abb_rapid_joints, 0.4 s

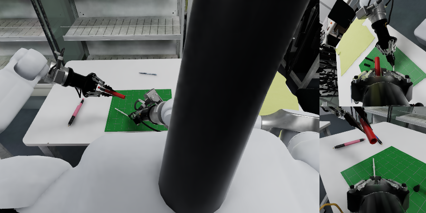R joints -9 63 -49 102 68 -33 24, 498 168 23, 50 64 -59, 79 -62 0, 3. L joints 19 -28 5 -89 -14 -31 71, 509 210 144, 20 -75 -63, -64 39 -66, 15. Camera -102 29 688, 70 1 -71, -2 -100 -3
T_ROB_R: MoveAbsJ [-9.5,63.0,-49.4,102.0,68.1,-32.7,24.2], vmax, fine, tool0;
T_ROB_R: g_MoveTo 3.3;
T_ROB_L: MoveAbsJ [19.1,-27.9,5.1,-88.6,-14.4,-31.5,70.6], vmax, fine, tool0;
T_ROB_L: g_MoveTo 14.9;

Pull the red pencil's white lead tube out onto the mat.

T_ROB_R: MoveAbsJ [-6.5,63.1,-54.4,100.7,70.4,-28.7,25.3], vmax, fine, tool0;
T_ROB_R: g_MoveTo 18.4;
T_ROB_L: g_MoveTo 0.0;
